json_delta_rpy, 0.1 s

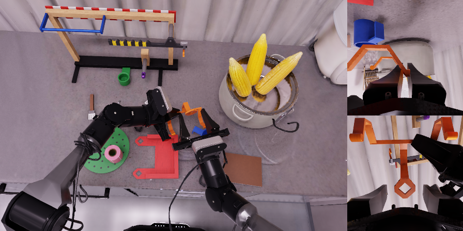R 394 -60 194, 94 32 8, -33 94 8, 61. L 433 -13 124, 34 -76 -55, 93 36 8, 6. Camera 139 0 772, 40 -1 -91, 3 -100 2

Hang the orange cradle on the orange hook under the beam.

{"right": {"position": {"x": 1.5, "y": 0.3, "z": 0.4}, "grip": 0.70}, "left": {"grip": 0.00}}
